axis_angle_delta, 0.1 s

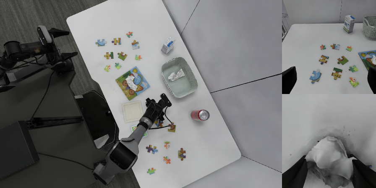R 370 -129 15, 14 1 -99, 20 -98 2, 56. L 114 303 250, 88 -1 -47, 0 -100 1, 100. Camera 275 -124 1032, 5 10 -99, 91 -40 1

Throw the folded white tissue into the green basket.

right position: 0.4 0.7 4.5; rotation: 0.64 -0.77 0.00 2.2; gripper: 5.3
left position: 0.0 0.0 0.0
